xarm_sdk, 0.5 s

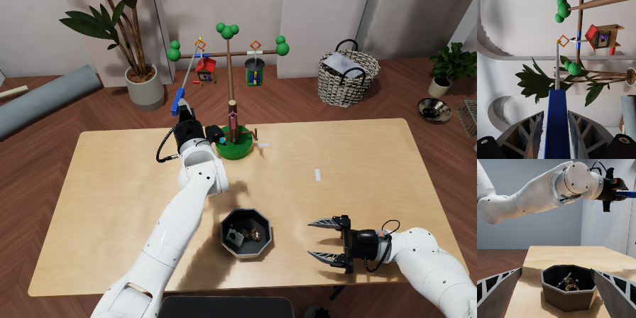R 349 -189 129, 8 100 5, 100 -8 1, 69. L 654 154 295, 96 29 -1, -1 -1 -100, 22. Camera 5 -15 974, 57 1 -82, 1 -100 -1
right.set_servo_cartesian([349.0, -189.4, 129.4, 11.5, -86.8, -106.2])
right.set_gripper_position(726)
left.set_servo_cartesian([653.9, 153.5, 295.3, -90.8, -0.2, -72.9])
left.set_gripper_position(231)

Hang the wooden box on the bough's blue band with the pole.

right.set_servo_cartesian([348.8, -189.3, 129.3, 10.9, -86.8, -105.6])
right.set_gripper_position(739)
left.set_servo_cartesian([656.4, 151.7, 275.8, -90.6, -0.7, -73.0])
left.set_gripper_position(0)
